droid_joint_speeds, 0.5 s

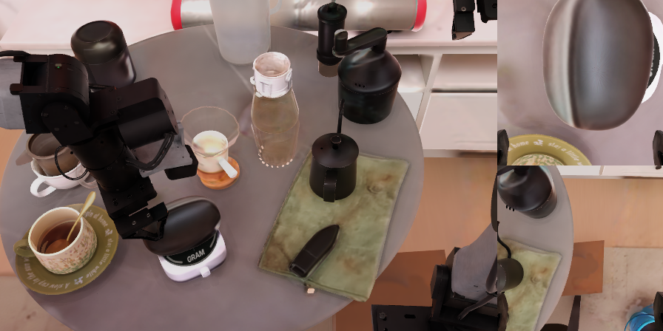R joints -12 78 98 -84 -7 -12, 276 -437 304, 46 3 -89, 3 -100 -2, 98. L joints -72 109 92 -66 -3 -12, 130 34 113, 8 -10 -99, -86 -51 -2, 98. Camera -254 -202 684, 63 12 -77, 8 -99 -9

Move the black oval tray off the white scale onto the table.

[0.00, 0.00, 0.00, 0.00, 0.00, 0.00, 0.00, 0.00, -0.01, -0.02, 0.01, -0.01, -0.01, 0.00]
